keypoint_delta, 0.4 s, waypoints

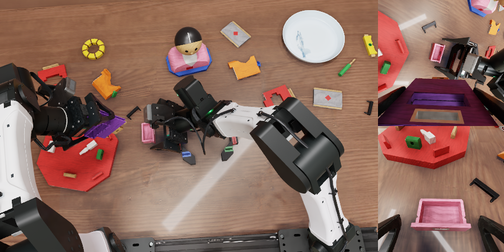R -111 831 273, -81 58 -6, -8 0 100, 92. L -216 678 241, 53 81 24, 74 -58 33, 80. Camera 850, -2 94 33, 100 2 0

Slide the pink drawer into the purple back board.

R500500500495500562505500439 L500500500470523487530477514
